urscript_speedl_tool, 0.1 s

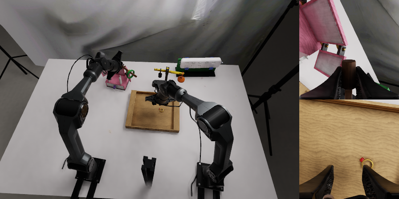R 47 835 471, -18 96 21, 98 17 8, 37. L -162 721 646, 29 71 64, 47 -69 56, 17. Camera 930, 0 86 51, 100 0 0

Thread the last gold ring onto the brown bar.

speedl(in_tool([-0.012, 0.026, 0.022, -0.14, -0.24, -0.18]), a=5) # right
rq_move(161) # right
speedl(in_tool([0.000, 0.000, 0.000, 0.00, 0.00, 0.00]), a=5) # left
rq_move(255) # left
